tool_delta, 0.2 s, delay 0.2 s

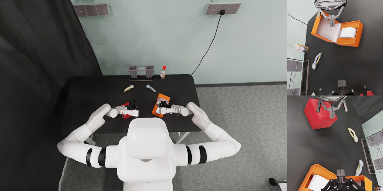R 129 1090 537, -72 54 43, 2 -61 79, 0. L -47 1096 527, 67 60 44, -2 61 -79, 0. Camera 1227, 1 87 50, 100 -1 0

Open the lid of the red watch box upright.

R524493536504510488500 L471523458512490495500
